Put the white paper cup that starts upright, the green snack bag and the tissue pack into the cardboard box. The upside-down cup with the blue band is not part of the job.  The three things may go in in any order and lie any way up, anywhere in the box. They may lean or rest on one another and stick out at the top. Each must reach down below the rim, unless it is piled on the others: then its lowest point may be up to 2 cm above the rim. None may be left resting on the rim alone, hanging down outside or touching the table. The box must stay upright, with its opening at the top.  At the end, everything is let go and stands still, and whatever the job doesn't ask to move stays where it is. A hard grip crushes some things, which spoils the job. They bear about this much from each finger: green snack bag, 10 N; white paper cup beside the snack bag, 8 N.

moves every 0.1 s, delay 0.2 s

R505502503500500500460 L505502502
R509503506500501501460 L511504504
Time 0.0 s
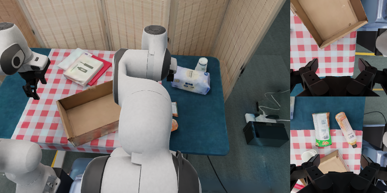C554 R508692392500600500492500400085e498606274 L382695396501600495495495400085e373607282

R521508513500502501460 L524509510
R531512521500502502460 L536514515501499500500
R531512520500501502460 L536515515
R535514523500501502460 L539517517
R537514525500501502468 L541518519500497500500
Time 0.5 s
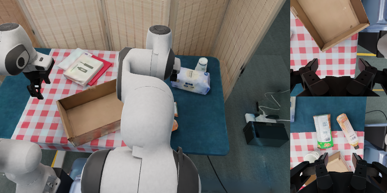C554 R514694395498600501488501401042e498605278 L388697399500600496494496400085e374605285

R540515527500501502478 L544518521500497499500
R533512522499500501488 L537515517
R535513523499500501500 L538516517
R536514524499500501500 L539516518500497499500
R540515527500501501500 L544518520500497500500
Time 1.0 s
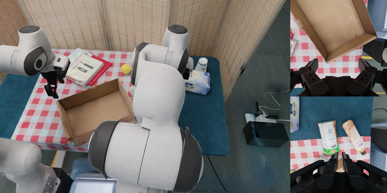C554 R525698402494600501484500401010e501601290 L401702404500600496495496400085e376602295

R533513522 L537515517
R534514523500500501500 L539516517
R534514524500500502500 L541517519500497499500
R538515527500501502500 L545519520500497499500
R531512523 L538516516500497499500
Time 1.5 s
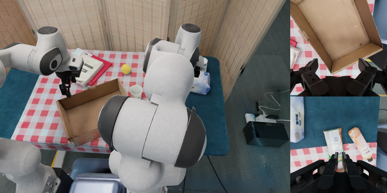C554 R537703409494600501482500402010e504599302 L414707409499600497496497400085e378600306

R532514524501501503500 L540517516499497499500
R533515526501501503500 L541518518500497499500
R536516528501501504500 L545519520500497499500
R531513524501501503500 L537517517
R532514525501501503500 L538518518
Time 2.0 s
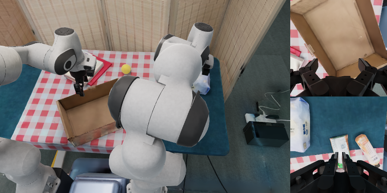C554 R548706416492600502479500402010e507599313 L426712414500600498498498400085e382599316

R534515526501501503500 L539519519
R537516529501501503500 L543520522501498500500
R532514524 L536517518
R533515525501501502500 L538518518
R534515526501501502500 L539519519501498501500
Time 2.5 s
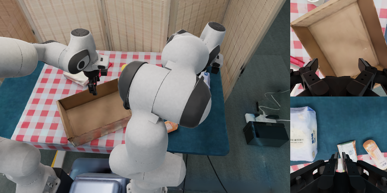C554 R559710423489599503475500403010e511601325 L439717419501600498499498400085e386600328

R538516528501501503500 L543520521501497501500
R532513523 L537517518
R533515523500501503500 L539519519
R533515523500501503500 L540519520
R536515526500501504500 L544521522501498500500
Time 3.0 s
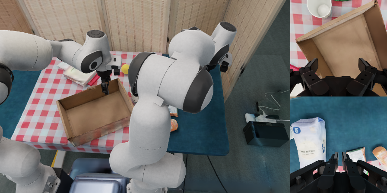C554 R572715431487599505472501404010e516606339 L453722424500600498501498400085e391603341

R530513521499500503500 L537518518
R532514522499501503500 L539519518
R533515524500501504500 L540520519501498500500
R534515526500501504500 L543520521
R530513522500500504500 L537518519
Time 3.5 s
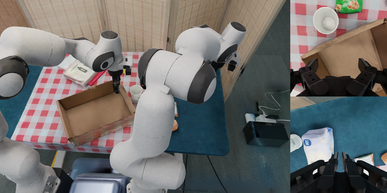C554 R584719438485599506468501405010e522613349 L465727429500600499502499400085e396609351

R527513521500500503500 L534517517500498501500
R523511519500499503500 L528516516
R519510518500499503500 L524514515500497501500
R516508516500499503500 L519512512500498502500
R513507513501499503500 L515510510500498502500
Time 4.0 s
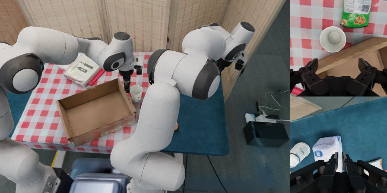C554 R593723444483598506465500406010e527619356 L477732434502600500503499400085e401614359

R510506511501499503500 L512509508500498503500
R508506510501499503500 L510507507500498503500
R507505509501499503500 L509507506
R507505509 L509507506
R506505508 L508507506
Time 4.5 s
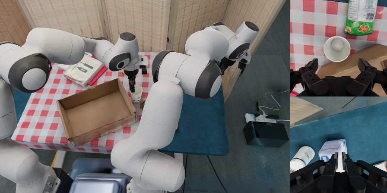C554 R598725447483598507464500407010e531624360 L482734436502600500504500400085e404618363

R504504506 L506506505
R502504505 L503505504
R500503504500498502500 L501504503
R498502503500498502500 L499504502
R498502502500498502500 L499504501
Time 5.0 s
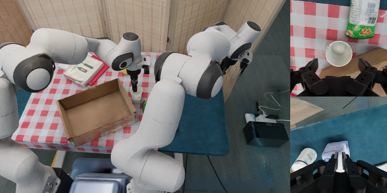C554 R601726449482598507464500407010e533627362 L485735438502600500504500400085e406620365

R498502502 L500503501
R499502501 L500502500
R500502501
hold
hold
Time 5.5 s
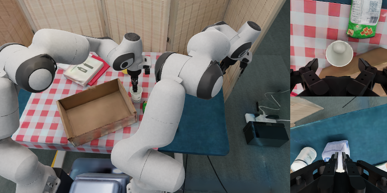C554 R600726450481598507465499406010e533628362 L485736438500600500505500400085e407621365

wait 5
L500503499
L501507498
L502516497
L503525497
L503532498
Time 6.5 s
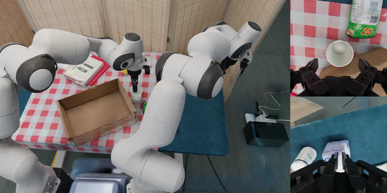C554 R600726450480598507465500406010e534628362 L485737438499600499505500400085e407622366

L504537499
L504537501
L504536502
L504528502502500497500
L504521502502500497500
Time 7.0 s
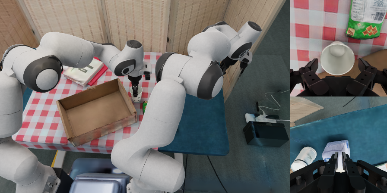C554 R600726450480598507465500406010e534628362 L485748436498600498505498400085e409626369

L504512502502500498500
L503506502
L503502503502500498482
L504501503502500498482
L503501503502499498485
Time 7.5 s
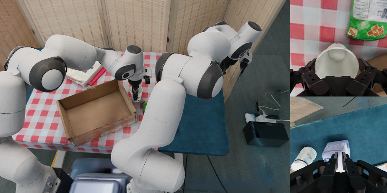C554 R600726450480598507465500406010e534628362 L485754436498600498505498400083e411629371

L502501502502500498494
L501502500
L500502499
L499502498
L498502497
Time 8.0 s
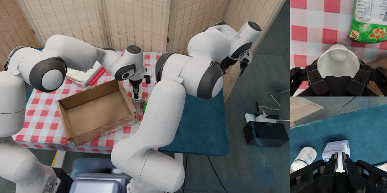C554 R600726450480598507465500406010e534628362 L486753438500600500505500400067e411629371

L498502497
L498501497
L498501497
L499500498
hold
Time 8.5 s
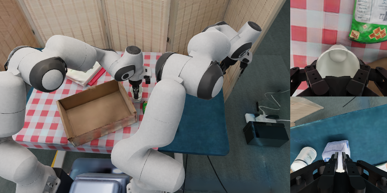C554 R600726450480598507465500406010e534628362 L486754437500600500505500400067e411628370

L499497500
L500496500
L499489500
L499482500
L499467500
L499452499
L498438497
L498429495
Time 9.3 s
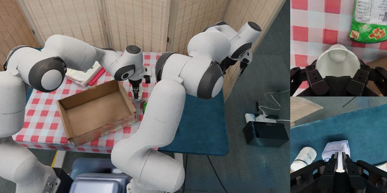C554 R600726450480598507465499406010e534628362 L486750438500600502505502400067e410626369

L498437494
L498448494497500500500
L498468495496501500500
L498483495496501500500
L499492496496501499500
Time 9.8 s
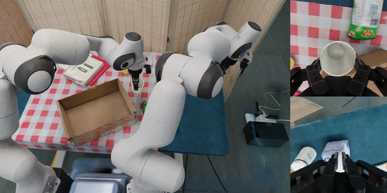C554 R600726450480598507465499406010e534628362 L486731438499600504506504400067e407619363

L500495496496502499500
L500495497496502499500
L500495497496502499500
L500494498496501499500
L501494500
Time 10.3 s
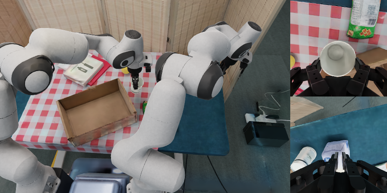C554 R600726450480598507465499406010e534628362 L486730437499600502506502400067e406618362

L501495501
L502496501
L502499500
hold
hold
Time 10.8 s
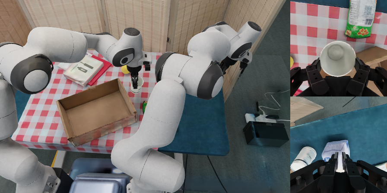C554 R600726450480598507465499406010e533628362 L486729437500600500505500400067e405618362

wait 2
L499498499500501500500
L498494498500503500500
L495484495500506500500
L493473491501509500500
L487466485501513500500
L482462480501517500500
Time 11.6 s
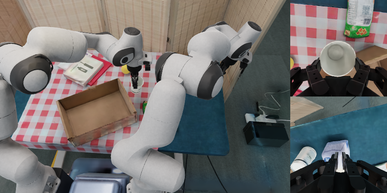C554 R600726450480598507465499406010e533628362 L486726436500600499501499400067e404617361

L475469472501520501500
L469478466501522501500
L465488461501524501500
L462494458501525501500
L461498458501526500500
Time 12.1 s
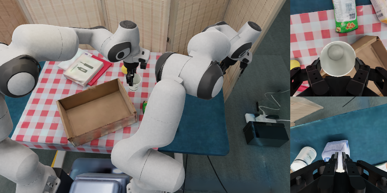C554 R600726450480598507465499406010e533628362 L481715429500600499476499403067e400611353

L461500459502526499500
L462505460503526499500
L462509460504526498500
L463517461504524498500
L464523462504522498500
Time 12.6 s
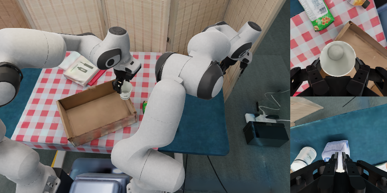C554 R600726450480598507465499406010e533628362 L470716415499600496445496416067e394604341

L472518473505515499500
L476524479505512499500
L481529483505509498500
L485538487504507498500
L488545490503504498500
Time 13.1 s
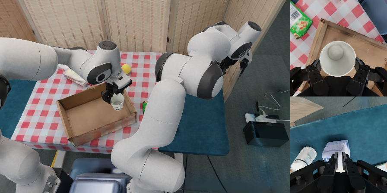C554 R600726450480598507465500406010e533628362 L461724405499600497429497429067e391602333

L492535495503502499500
L496535500503502499500
L499536504503501499500
L500535505503500499500
L500534504503499499500
